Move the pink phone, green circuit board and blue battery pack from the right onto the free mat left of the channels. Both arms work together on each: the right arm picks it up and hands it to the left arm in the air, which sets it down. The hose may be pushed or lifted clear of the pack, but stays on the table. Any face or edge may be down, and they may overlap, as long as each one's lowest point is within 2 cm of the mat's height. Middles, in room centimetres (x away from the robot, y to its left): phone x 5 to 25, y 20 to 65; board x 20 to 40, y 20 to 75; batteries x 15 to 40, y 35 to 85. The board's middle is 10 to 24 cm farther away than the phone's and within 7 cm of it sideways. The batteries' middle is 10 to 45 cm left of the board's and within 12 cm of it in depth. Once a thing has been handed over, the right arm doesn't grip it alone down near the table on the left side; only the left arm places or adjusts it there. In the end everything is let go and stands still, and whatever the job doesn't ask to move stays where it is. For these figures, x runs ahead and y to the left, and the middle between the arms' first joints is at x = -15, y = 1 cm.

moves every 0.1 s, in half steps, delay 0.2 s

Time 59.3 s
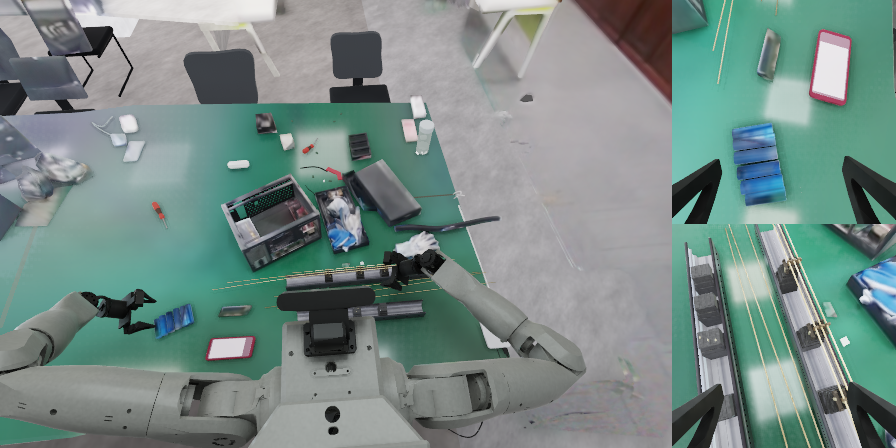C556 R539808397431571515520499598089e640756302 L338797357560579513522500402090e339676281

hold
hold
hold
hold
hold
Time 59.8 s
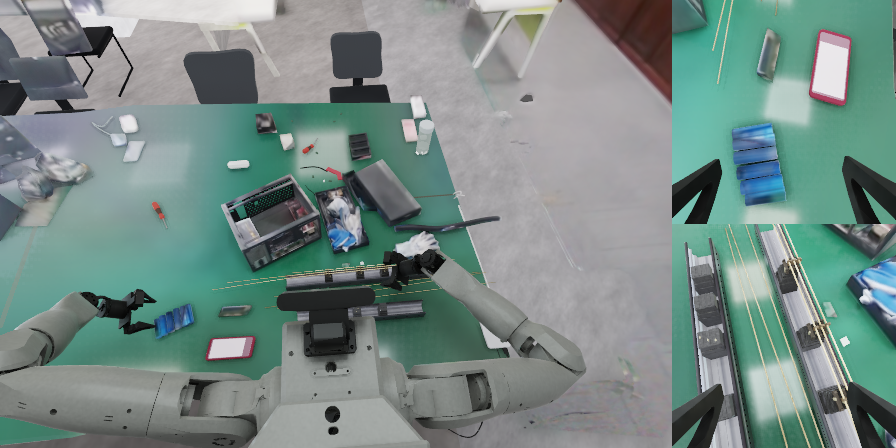C556 R539808397431571515520499598089e640756302 L338797357560579513522500402090e339676281

hold
hold
hold
hold
hold
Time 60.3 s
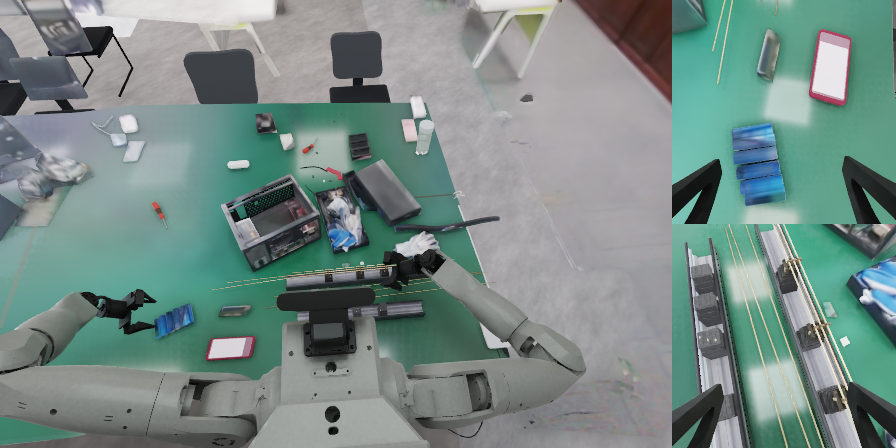C556 R539808397431571515520499598089e640756302 L338797357560579513522500402090e339676281

done
